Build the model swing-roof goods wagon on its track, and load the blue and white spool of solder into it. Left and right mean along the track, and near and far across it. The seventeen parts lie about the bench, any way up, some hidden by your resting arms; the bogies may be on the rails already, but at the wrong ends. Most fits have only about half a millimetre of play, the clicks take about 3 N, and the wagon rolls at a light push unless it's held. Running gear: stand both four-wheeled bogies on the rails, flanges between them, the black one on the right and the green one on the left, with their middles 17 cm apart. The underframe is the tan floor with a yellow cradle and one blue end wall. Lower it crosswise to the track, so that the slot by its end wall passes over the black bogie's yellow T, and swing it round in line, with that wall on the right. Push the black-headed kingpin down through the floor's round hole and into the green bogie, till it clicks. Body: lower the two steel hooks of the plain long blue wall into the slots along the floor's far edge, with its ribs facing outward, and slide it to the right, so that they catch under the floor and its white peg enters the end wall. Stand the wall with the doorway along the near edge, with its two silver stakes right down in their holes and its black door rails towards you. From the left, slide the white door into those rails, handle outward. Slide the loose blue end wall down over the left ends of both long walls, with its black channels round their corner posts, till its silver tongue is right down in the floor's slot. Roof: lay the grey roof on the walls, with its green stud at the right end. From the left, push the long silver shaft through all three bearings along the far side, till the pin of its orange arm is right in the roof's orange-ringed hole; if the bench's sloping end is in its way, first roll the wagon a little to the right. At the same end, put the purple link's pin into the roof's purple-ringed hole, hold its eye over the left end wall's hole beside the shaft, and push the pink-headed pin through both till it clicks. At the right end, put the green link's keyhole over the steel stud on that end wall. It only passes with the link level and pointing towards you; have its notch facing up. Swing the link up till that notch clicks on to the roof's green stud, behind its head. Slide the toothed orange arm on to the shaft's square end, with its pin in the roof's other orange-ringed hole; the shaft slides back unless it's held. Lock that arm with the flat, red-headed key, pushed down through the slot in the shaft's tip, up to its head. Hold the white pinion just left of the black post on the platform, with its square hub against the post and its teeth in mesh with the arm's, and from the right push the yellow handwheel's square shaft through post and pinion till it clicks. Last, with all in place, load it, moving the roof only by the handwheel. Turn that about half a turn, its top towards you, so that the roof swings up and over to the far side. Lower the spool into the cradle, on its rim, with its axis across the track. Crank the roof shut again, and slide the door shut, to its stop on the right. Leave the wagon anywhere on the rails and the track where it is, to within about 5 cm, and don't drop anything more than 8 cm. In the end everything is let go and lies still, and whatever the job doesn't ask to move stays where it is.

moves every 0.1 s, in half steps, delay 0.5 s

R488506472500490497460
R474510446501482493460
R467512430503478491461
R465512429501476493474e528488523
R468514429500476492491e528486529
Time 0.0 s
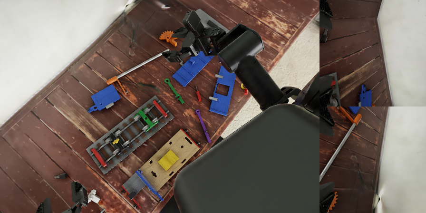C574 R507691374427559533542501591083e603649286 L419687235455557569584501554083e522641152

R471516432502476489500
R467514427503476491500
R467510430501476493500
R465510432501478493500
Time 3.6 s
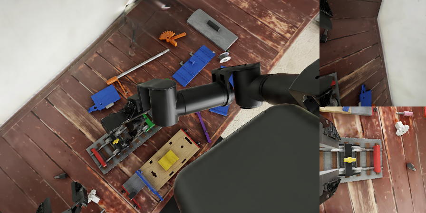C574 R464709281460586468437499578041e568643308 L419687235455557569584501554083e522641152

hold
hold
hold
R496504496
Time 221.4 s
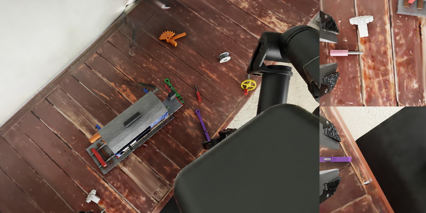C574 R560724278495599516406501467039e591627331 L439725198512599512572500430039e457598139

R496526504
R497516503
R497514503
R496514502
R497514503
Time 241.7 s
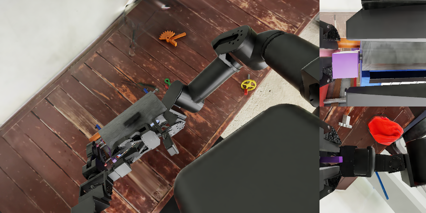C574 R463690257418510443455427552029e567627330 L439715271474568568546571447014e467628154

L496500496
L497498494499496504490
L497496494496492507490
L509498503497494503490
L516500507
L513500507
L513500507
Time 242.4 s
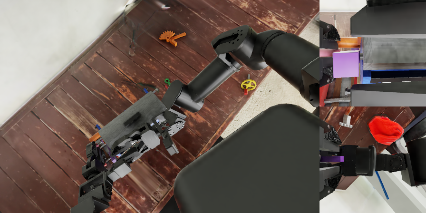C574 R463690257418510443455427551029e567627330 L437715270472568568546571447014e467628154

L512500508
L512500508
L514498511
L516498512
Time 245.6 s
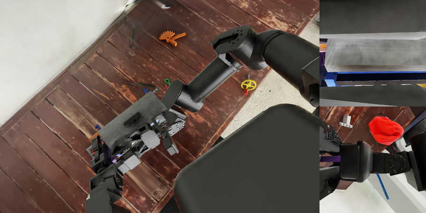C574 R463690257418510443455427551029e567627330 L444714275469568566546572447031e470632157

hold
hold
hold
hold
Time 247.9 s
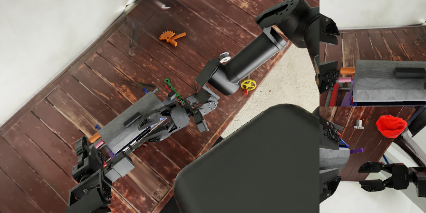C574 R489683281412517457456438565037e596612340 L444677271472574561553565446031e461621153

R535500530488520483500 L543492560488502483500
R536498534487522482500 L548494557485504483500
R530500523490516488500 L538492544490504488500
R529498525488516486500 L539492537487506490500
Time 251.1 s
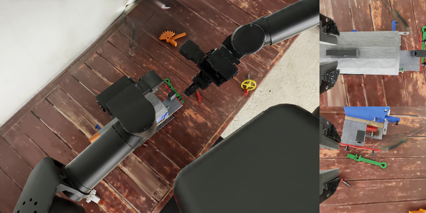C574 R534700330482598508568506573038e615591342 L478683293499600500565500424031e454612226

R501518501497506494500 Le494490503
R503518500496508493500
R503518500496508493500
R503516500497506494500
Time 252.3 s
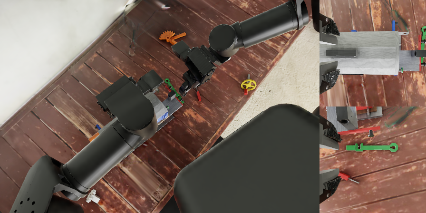C574 R536714332499600500583501557038e605601344 L478683293499600500565500424031e453611226

R501502496
hold
hold
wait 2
L500514500
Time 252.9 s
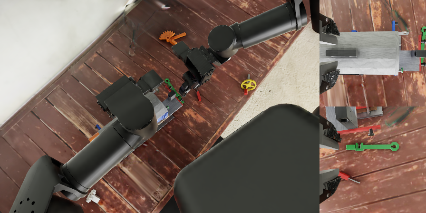C574 R536714332500600500583500556038e604602344 L478683293499600500565500424031e453611226

L500524500
L501528499
L500522500
L500514500
L500512500
L500514500
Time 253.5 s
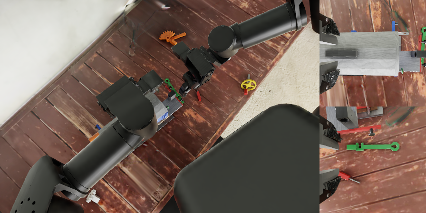C574 R536714332500600500583500556038e604602344 L478685293499600500564501424031e453612226

L500516500
L500516500
L499514501
L500508500500500497469
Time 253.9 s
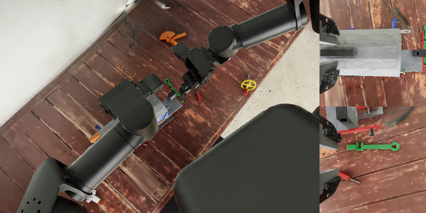C574 R536714332500600500583500556038e604602344 L478688293499600500564501424031e455615225

L500502500500500497469
L497502500499498499477
L499502499500498500487
L499502499500500500487
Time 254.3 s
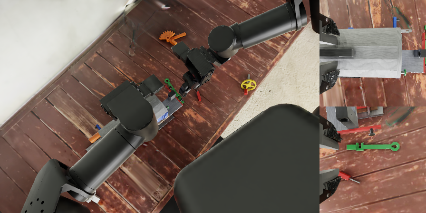C574 R536714332500600500583500556038e604602344 L478691293499600500564500424031e455616225

L499502499500500500486
hold
hold
hold
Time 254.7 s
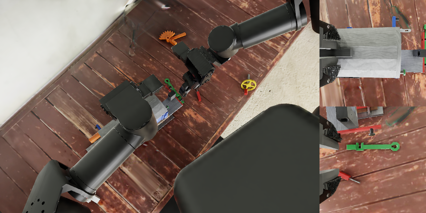C574 R536714332500600500583500556038e604602344 L478691293500600500565500424014e455617224

hold
R496508496 L488502489
R488516492 L477502481
R488520489 L471502475
R488520492 L472502477
R490520493 L474502475
R488520492 L474502475
R490520493 L477502478
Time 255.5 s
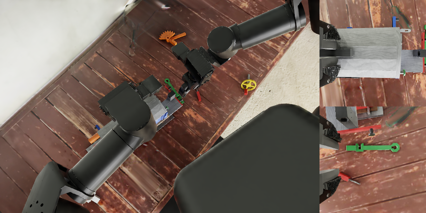C574 R535716330500600499582500557038e603603343 L476691291500600500564500424014e454616222

R493518493 L481502482
R494514497 L484502485
R497508497 L491502492
R496506499 L493502493
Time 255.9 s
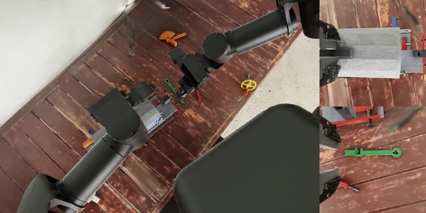C574 R532720328500600500582500557038e600606343 L471691287500600500565500424014e451616217

R496508499 L491502492
R494510497 L488502489
R496510499 L488502489
R497508497 L490502490
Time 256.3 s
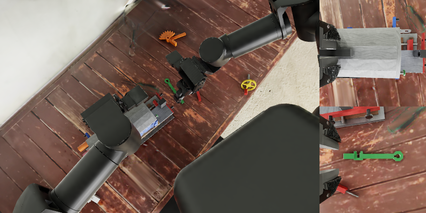C574 R531722327500600500582500557038e598608342 L467691284500600500565500424014e449616213

R497504500 L494502495
Le504510496
Le506510497
hold
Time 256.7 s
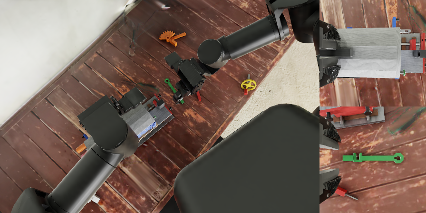C574 R530724326500600499582500557038e597609342 L465691282500600500565500424014e448616211

hold
hold
hold
hold
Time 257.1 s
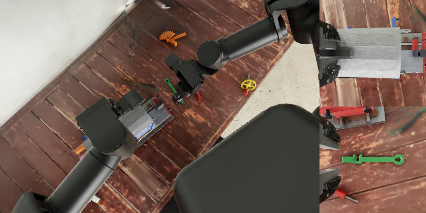C574 R530724326500600500582500557038e596610342 L465691282500600500565500424014e448616210

R500518500
R500532500499500501500
R504536498
R506530500
R504520498
R504516498
R503516500
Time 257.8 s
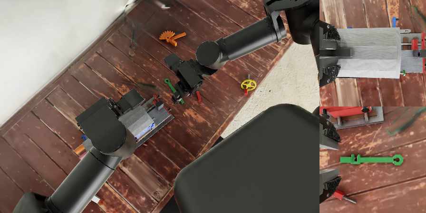C574 R529727326499600499582501557038e595611342 L465691282500600500565500424014e448616209

R503516500
R503516500
R503516500
R503514500
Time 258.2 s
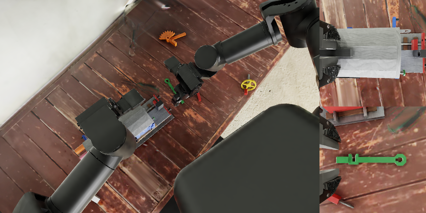C574 R529732326499600499583501556038e594613341 L465691282500600500565500424014e448616209

R503508500500500500462
R503504500500500500462
R503502500500500500471
R503502500500500500488
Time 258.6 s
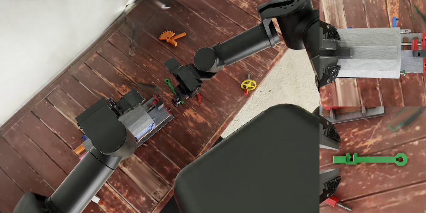C574 R529735326499600499583501556038e593615340 L465691282500600500565500424014e448616209

R503502500500500500488
R503502500500500500488
hold
hold
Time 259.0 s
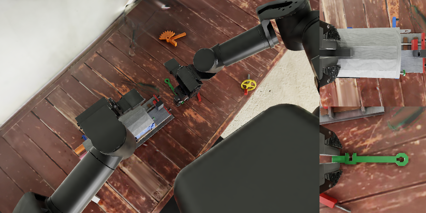C574 R529735326499600499583501556013e593614340 L465691282500600500565500424014e448616209

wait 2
R503466497
R500432494499500501490
R482406481492500514490
R472398465485498525490
R475396454480496528490
R472396451478496529490
R472406454480498530490
R473418453478498532490
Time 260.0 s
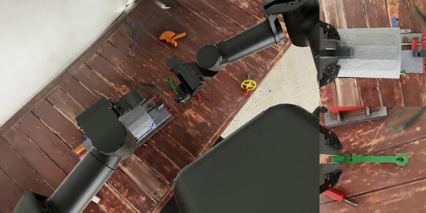C574 R529725324496600496583506556013e598609342 L465691282500600500565500424014e448616209

R477442454477496530490
R483460457478496529490
R486480462478498529490
R488492464478498529490
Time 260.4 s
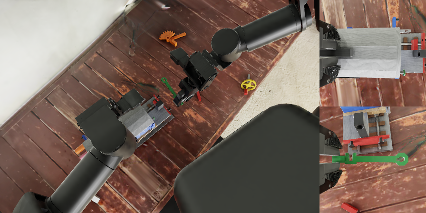C574 R524705315476595481578531554013e608599343 L465691282500600500565500424014e448616209

R492502468478498526490
R495506470478498526490
R493506472477498528490e504528490
R495506473477498528490e500532489
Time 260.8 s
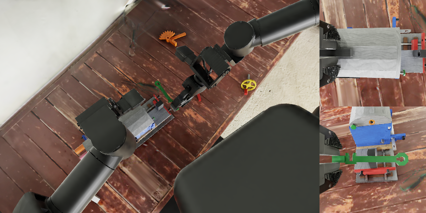C574 R518694305455582465566558548013e614595342 L465691282500600500565500424014e448616209

R494508480477500528490
R494512483478498526490
R498526484478498526490
R498534487478498526490
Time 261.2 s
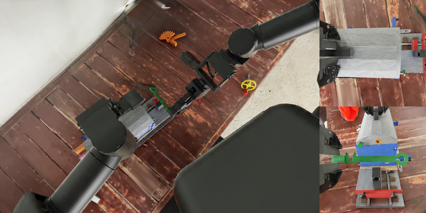C574 R515694298440563451550578538013e615597341 L465691282500600500565500424014e448616209

R501548490480500525490
R500552494481500523490
R504554496484500520490
R503552500486500517490
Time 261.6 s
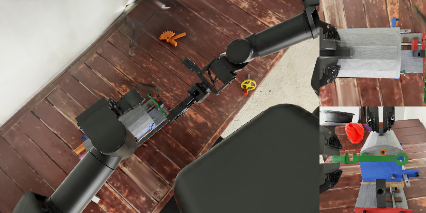C574 R513694294429538441530592524013e612606338 L465691282500600500565500424014e448616209

R503548500489500514490
R500542500492500512490
R503528503496500504490
R500522500497500503490
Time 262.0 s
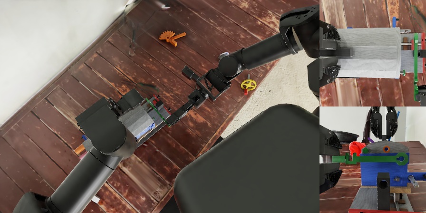C574 R512702291425514436511599509013e603620334 L465691282500600500565500424014e448616209

R500520497
R497518492497500503490
R498516496
R496516493
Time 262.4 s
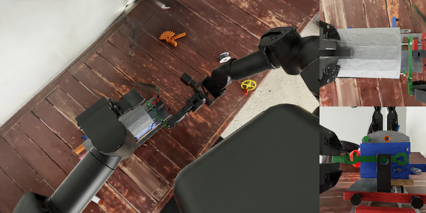C574 R511709291424503435502600502013e595630328 L465691282500600500565500424014e448616209

R496514493
R498508496
R498504496
R497502494
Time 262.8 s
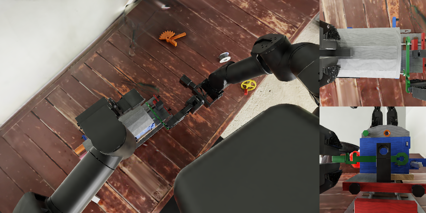C574 R511712290424500435499600500013e591633325 L465691282500600500565500424014e448616209

R497502494
R498500496
hold
hold
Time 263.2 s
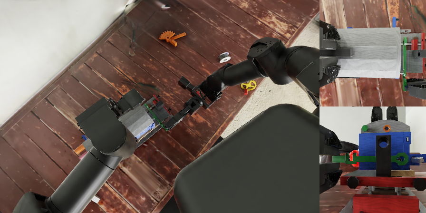C574 R510713290424500435500600500013e589635323 L465691282500600500565500424014e448616209

hold
hold
R498502496
R497502494
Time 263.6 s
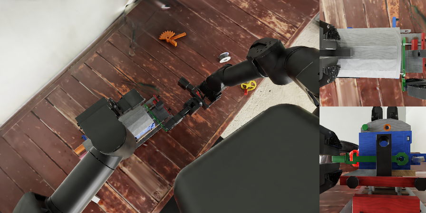C574 R509714289424500435500600501013e589635323 L465691282500600500565500424014e448616209

R496502493
R494500495
R496500496
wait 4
R497500500
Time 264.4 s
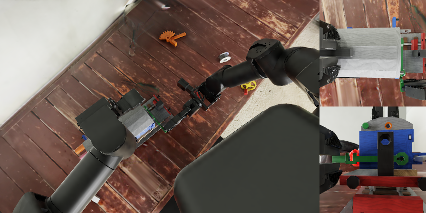C574 R509714288424500435500600501014e588635323 L465691282500600500565500424014e448616209

R496498502
R494500500
R494500497
R493498496
R493498496
R496498499
hold
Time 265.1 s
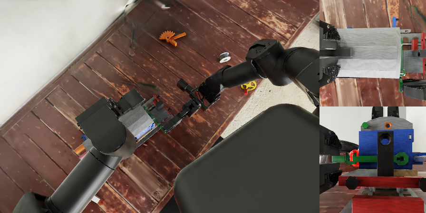C574 R508714287424500435500600500014e588635322 L465691282500600500565500424014e448616209

hold
hold
R496500499500498500490
R496500496
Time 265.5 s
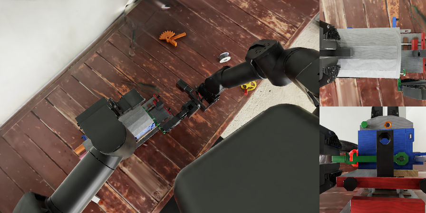C574 R507714287424500435500600500014e588636322 L465691282500600500565500424014e448616209

R496500496500496500490
R496500496
R496500499
hold
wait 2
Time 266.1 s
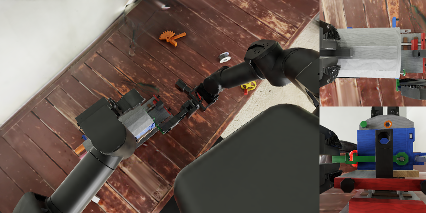C574 R506714286425500434500600500014e587636322 L465691282500600500565500424014e448616209

hold
R500496500499500499490
R500494500496500496490
R500488500493500493490
R500486500491500492490
R500488500491500495490
R499488501491500495490
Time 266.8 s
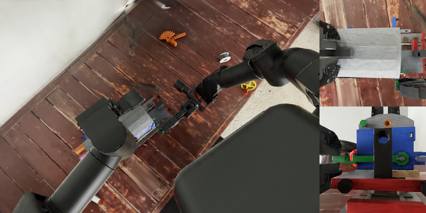C574 R506714286425500434500600500014e586636323 L465691282500600500565500424014e448616209

R499486501491500492490
R500488503494500495490
R500488503494500495490
R499486504491500492490
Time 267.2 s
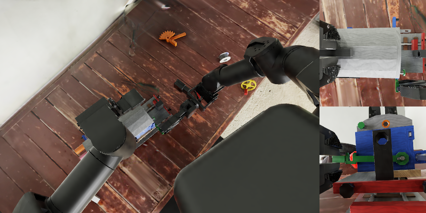C574 R506711286425500434505600494013e587634324 L465691282500600500565500424014e448616209

R499486504490500493490
R499486504491502495490
R499486504491502492490
R500488503493500493490
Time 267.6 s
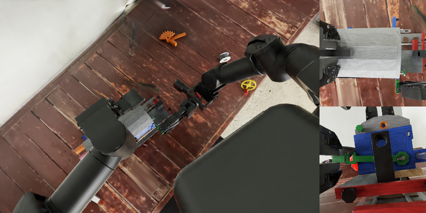C574 R505709286425500434510599489013e587633325 L465691282500600500565500424014e448616209

R499488504493500493490
R497486506491502492490
R499488504493500493490
R499488504493500493490
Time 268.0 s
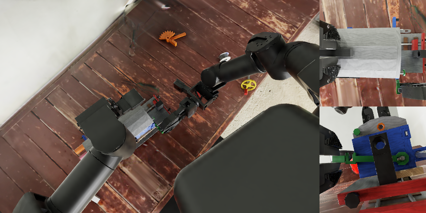C574 R505706286425500434515597482013e587632326 L465691282500600500565500424014e448616209

R497486506491502492490
R499488504491502495490
R500488506491500495490
R499486507491500492490
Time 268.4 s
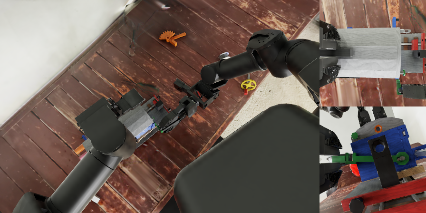C574 R505704287425500434520595477013e588631328 L465691282500600500565500424014e448616209

R497490506491500492490
R497490506493500493490
R497488506491500492490
R499488507493500493490
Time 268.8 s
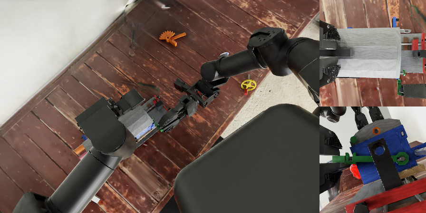C574 R504702287424499435524592471013e588630328 L465691282500600500565500424014e448616209

R497490509493500493490
R497488509490500493490
R496490507490500493490
R496490507491500492490
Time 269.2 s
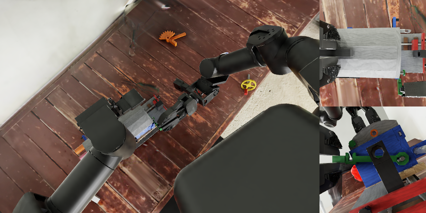C574 R503699288424500435530589465013e587630329 L465691282500600500565500424014e448616209

R496490507491500492490e503502497
R496490507493502493490e503502497
R496490507493502493490
R497490509491500492490
